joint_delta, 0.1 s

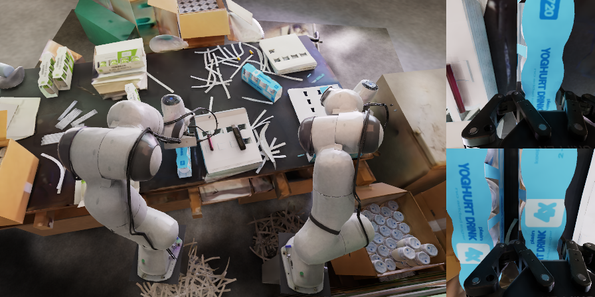R joints 22 38 -45 -109 34 133 34, 589 -513 78, -1 -2 -100, 97 24 -1, 52. L joints -17 -1 11 -151 1 150 -20, 429 266 99, 1 0 -100, -21 98 0, 53. Camera -172 43 1151, 50 2 -87, 7 -100 2

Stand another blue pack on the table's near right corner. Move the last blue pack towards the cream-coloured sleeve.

R505483498475509507487460 L500502500503500496501460
